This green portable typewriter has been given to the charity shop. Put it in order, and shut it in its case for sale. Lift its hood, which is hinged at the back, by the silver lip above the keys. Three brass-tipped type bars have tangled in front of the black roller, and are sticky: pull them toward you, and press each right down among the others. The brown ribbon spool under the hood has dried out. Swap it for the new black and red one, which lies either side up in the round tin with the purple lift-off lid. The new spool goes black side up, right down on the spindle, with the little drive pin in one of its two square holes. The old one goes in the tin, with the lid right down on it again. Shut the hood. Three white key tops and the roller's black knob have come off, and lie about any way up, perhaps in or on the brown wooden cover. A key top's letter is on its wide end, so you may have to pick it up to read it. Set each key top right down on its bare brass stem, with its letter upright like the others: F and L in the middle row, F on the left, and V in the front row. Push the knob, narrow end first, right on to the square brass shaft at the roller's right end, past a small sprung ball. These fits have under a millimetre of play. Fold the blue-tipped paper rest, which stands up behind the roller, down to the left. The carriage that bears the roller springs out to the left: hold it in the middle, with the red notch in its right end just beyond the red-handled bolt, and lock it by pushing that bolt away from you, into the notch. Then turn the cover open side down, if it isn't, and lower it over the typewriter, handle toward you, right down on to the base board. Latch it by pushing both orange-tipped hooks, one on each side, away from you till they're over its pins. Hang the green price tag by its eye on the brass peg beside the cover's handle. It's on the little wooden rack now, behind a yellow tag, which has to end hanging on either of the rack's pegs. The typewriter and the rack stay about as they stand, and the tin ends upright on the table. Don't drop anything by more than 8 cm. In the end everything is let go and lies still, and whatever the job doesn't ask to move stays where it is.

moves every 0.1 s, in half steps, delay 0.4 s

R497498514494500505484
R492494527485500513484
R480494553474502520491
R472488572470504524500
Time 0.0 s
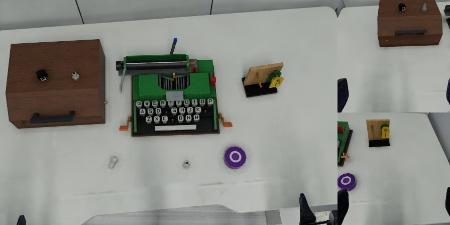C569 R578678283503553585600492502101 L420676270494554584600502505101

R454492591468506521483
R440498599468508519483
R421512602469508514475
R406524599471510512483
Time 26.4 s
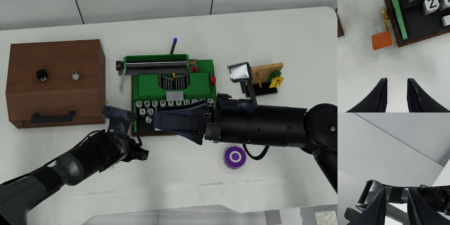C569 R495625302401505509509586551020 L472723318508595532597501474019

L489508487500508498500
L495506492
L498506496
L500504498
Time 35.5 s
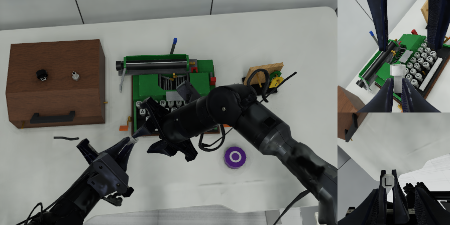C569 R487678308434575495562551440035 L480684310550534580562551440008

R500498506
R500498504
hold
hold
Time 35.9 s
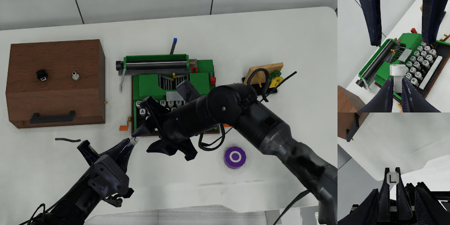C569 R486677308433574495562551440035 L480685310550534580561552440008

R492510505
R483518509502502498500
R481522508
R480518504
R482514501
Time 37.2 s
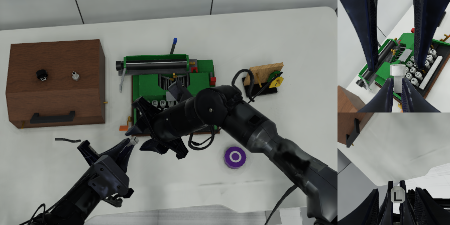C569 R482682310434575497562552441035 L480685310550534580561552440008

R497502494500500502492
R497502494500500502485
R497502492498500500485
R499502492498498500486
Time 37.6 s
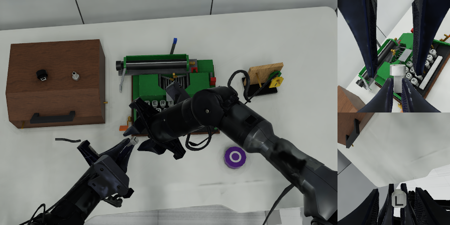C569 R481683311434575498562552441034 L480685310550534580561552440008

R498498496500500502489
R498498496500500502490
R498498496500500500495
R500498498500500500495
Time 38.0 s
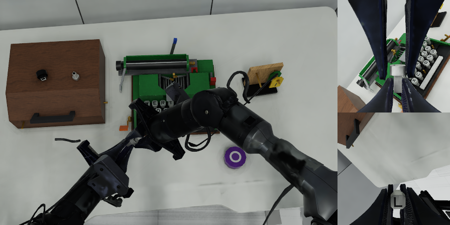C569 R481684310434575498561552441016 L480685310549534580561552440008

R500496498500500500494
hold
hold
hold
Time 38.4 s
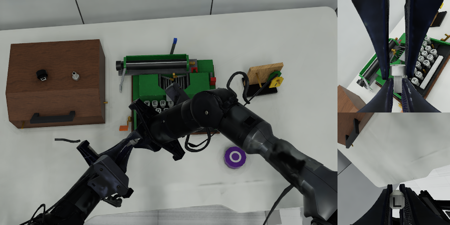C569 R481684310434575498561552441014 L480685310549534580561552440008

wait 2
L502498500498500500514
L502498500498500500514
L502498500500500500510
R502502504 L500496502
R504502504 L498496504
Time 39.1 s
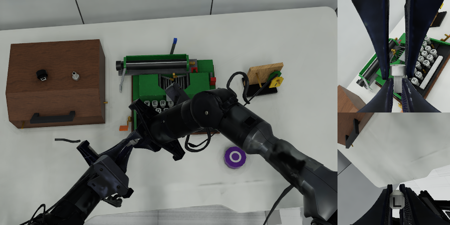C569 R481684310434575498561552441014 L480685310549534580561552440009

R504502504 L498496504
R502502504 L498496504
L498496504
L498496504
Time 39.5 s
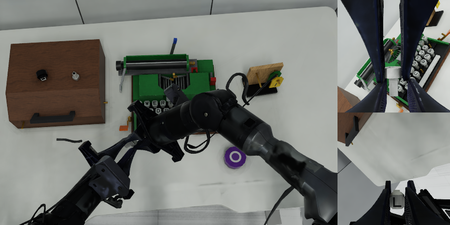C569 R481683309434575498561552441014 L481686309550535579560552439020

hold
hold
hold
R514490505 L485498485
R527480508 L472498470
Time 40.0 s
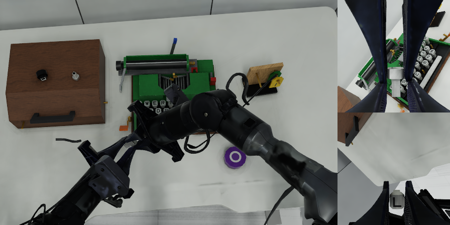C569 R481683309434575498561552441014 L481685309550534580560552440020

R535492517505494492490 L460502479498500500500
R536506523511488487490 L454508494496498498500
R547534536518482477490 L456514522493498493500
R556556547521476470490 L458520543489498491500
R571578562525470460490 L459524559487498487500
R581590569528466454490 L459530565485500487500
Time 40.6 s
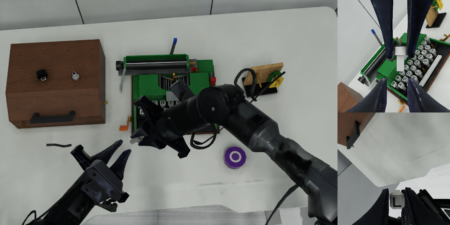C569 R484682311435576497562551441014 L477684308549533581563550441020

R588594573532464450490 L451532584481498482500
R590594578532462450490 L444528602482496478500
R588592577532462450490 L434526623480494472500
R586588579532464452490 L427526632480492470500
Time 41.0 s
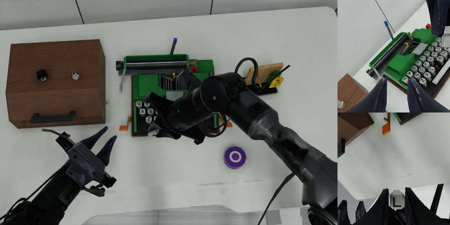C569 R494690319448586499577546455014 L469686316548533581569543442020

R576578576531468458490 L427526627480492470500
R569572568527470462490 L432524617480492472500
R560564555523474468490 L442522598484494477500
R550556546518478471490 L451518582486494481500
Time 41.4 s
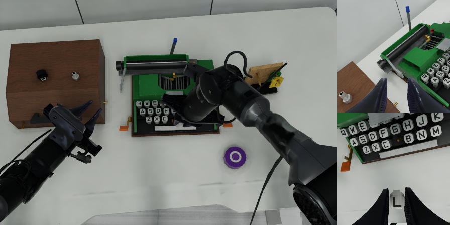C569 R508705330472596504594528479014 L458691335548536580577527442020

R539542535514482477490 L463514559489496485500
R528534526511486483490 L472510544493498489500
R521524518509490489490 L480508526495498494500
R515520511507492493490 L487506517
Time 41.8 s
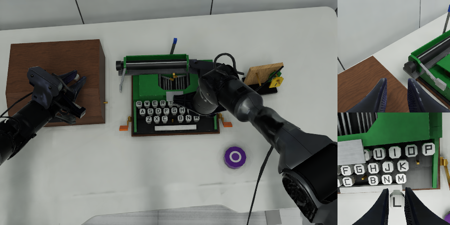C569 R519716340490598515599511496014 L448694355549536579583509445020

R509514507504494494490 L491504507
R506512504502496496490 L492502503
R504510502 L492502499
R504510502 L494502500
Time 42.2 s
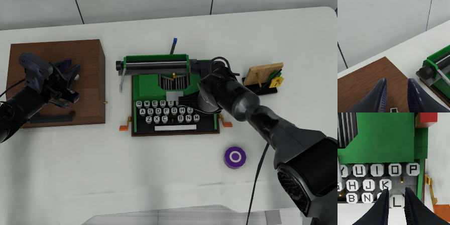C569 R523720344497598520600503502014 L444696362550536579584500446020

R504508502 L494502500
R504508502 L494502500
R502508500 L494502500
R502506500
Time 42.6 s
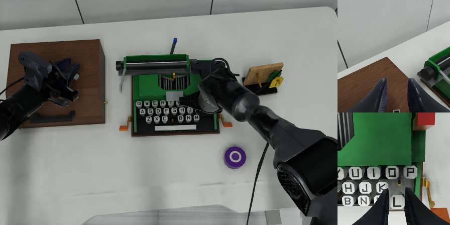C569 R524720345497598521600502503014 L443696363550536579584500446020

hold
hold
hold
hold
R502502504
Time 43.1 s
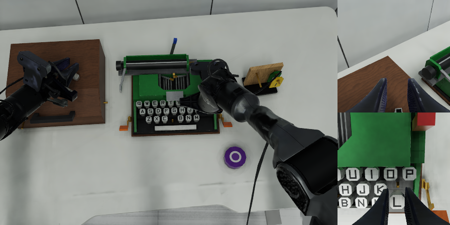C569 R524721345498598521600501504015 L443696363550536579584500446020

R501504510
R501506512
R499502510
R497494510
R495492510
R495492510
R495492510
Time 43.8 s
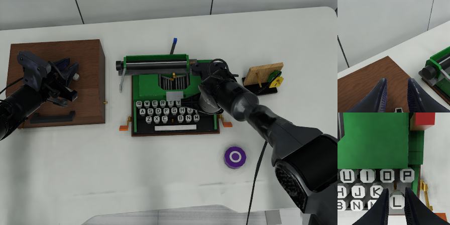C569 R525723345499598520600500505015 L443696363550536579584500446020

R496494506
R498496504
hold
hold
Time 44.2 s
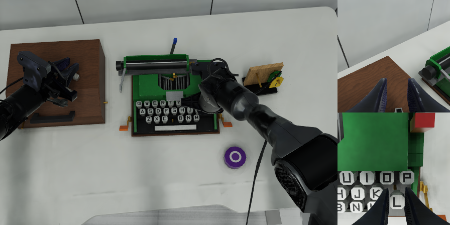C569 R525723346499598520600500505015 L443696363550536579584500446020

hold
hold
R500504498
R500506498
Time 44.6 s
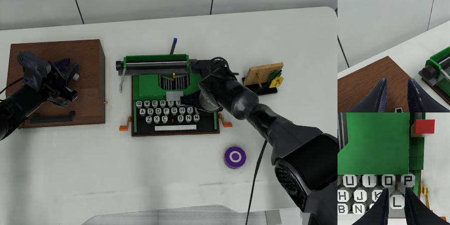C569 R525722347498598521600501505015 L443696363550536579584500446020

R500510498
R500512498
R500512496
R502508496
R502508494
R502506494
R504506494
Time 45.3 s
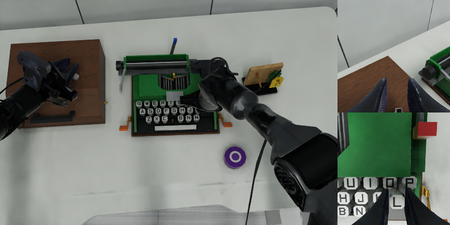C569 R524723347498598522600501505015 L443696363550536579584500446020

R502506494
R502504496
R502504498
R502502498
hold
R502502498
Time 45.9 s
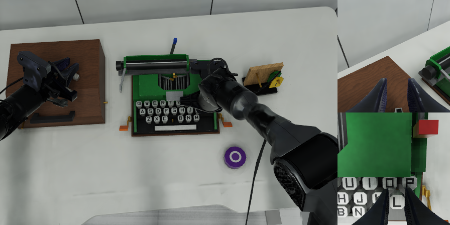C569 R525724347498598521600501505015 L443696363550536579584500446020

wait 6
R500502498500500500514
R500502498500500500505
hold
R498498504
R498498502
R496498502
R496498502
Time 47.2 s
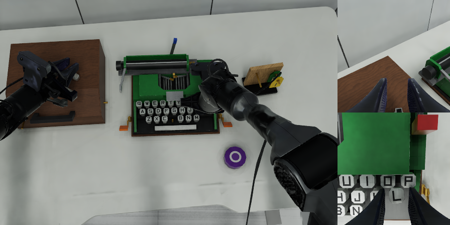C569 R525724346498598521600501505021 L443696363550536579584500446020

R498498502
R498498504
hold
hold
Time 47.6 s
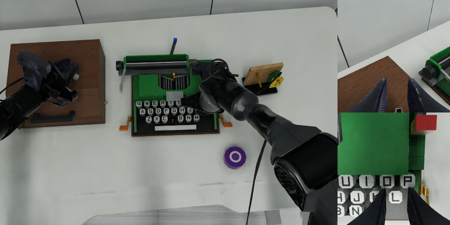C569 R525724346498598521600501505020 L443696363550536579584500446020

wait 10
L500514498500492500500
L502524496500486500500
L500526496500486500500
L504526496498488498500
L504524496498490498500
L506524497498492498500
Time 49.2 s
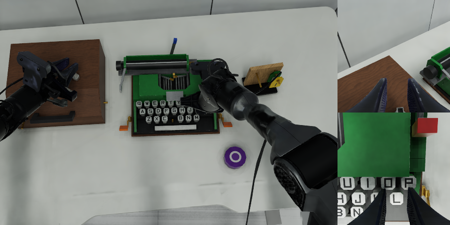C569 R525724347498598521600501505020 L442697363548536580586501448020

L506518497
L506518497
L508516497
L510518497
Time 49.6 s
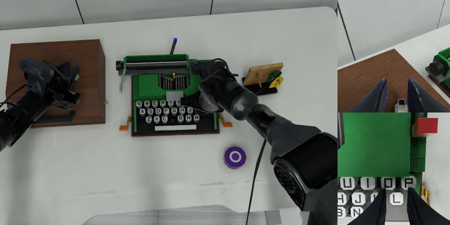C569 R525724347498598521600501505020 L441701363542537583589500455020

L510512499
L512504499
L512498499
L510496499
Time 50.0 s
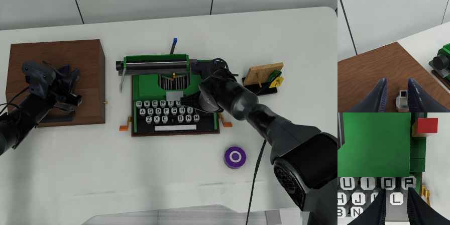C569 R525724347498598521600501505020 L441704363540538583590500456020

L512496497
L510496497
L510496499
L506498498
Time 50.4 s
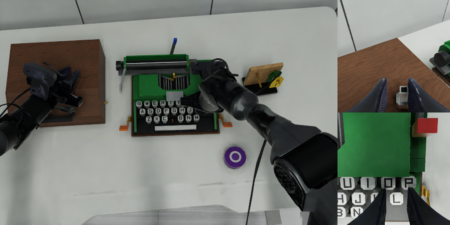C569 R525724347498598521600501505020 L441706363540538583590500456020

hold
hold
hold
L500500500500500500492
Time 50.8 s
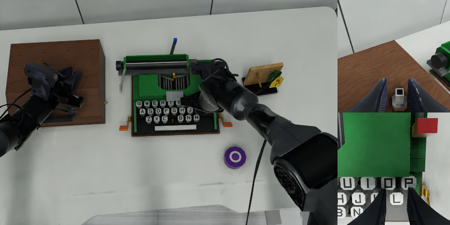C569 R525724347498598521600501505020 L442705363541537583590500456020

L500500500500498500492
L500500500500500500489
L500500500500500500491
L498500500500500500493
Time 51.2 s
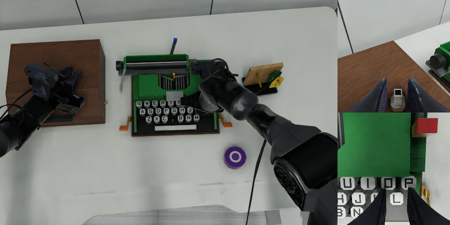C569 R525724347498598521600501505020 L442705362541537583590500456019

L500500500500500500495
L500500500500500500495
hold
hold
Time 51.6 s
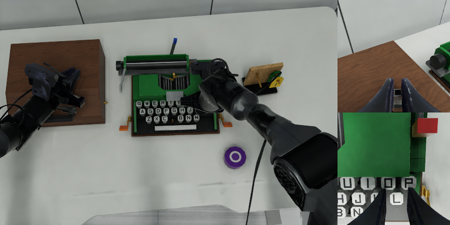C569 R525724347498598521600501505020 L442705362541537583590499456008

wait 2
R500478498500500502517 L500478500
R498458498500500504517 L500454500
R485434493500502520509 L510444495497498488493
R471420490501504536500 L519438493492496473493
R457404484500506552500 L533440491488494455493
R449396484501506562500 L543442485484492445493
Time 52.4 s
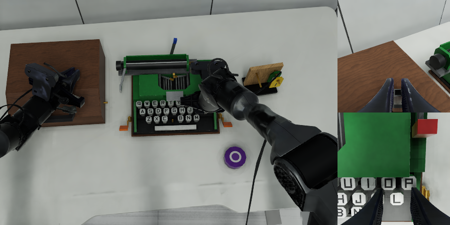C569 R525723347498598521600501505031 L443705362541537583590499456008

R447392482501506566500 L547442484483490438493
R447390480500508568500 L552442480481492434493
R447390480502508568500 L552444478482492430493
R445388481502508568500 L550444478482490430493
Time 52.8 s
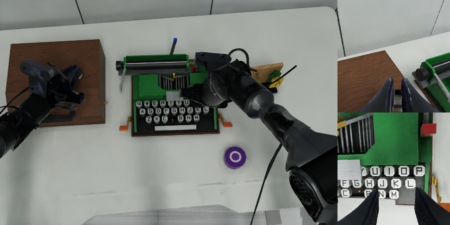C569 R520711345480596521598520501036 L446697360545535582589482459008

R447386484502508568500 L548444478482490430493
R449384484502510568500 L548442480482490430493
R453392484503510564500 L548442480480490430493
R457398484503508560500 L548442478480490430493
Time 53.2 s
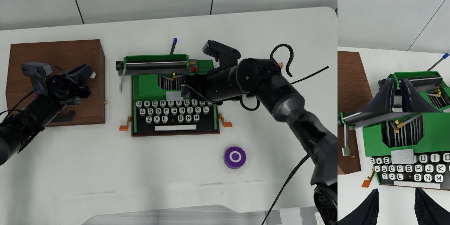C569 R511693342448582522584554495036 L454690357552527581579448467008

R465412489504508550500 L546442478482490430493
R470424494502508544500 L546442478482490430493
R480442496503506532500 L544442480482490430493
R486456497504506524500 L544440480482490430493
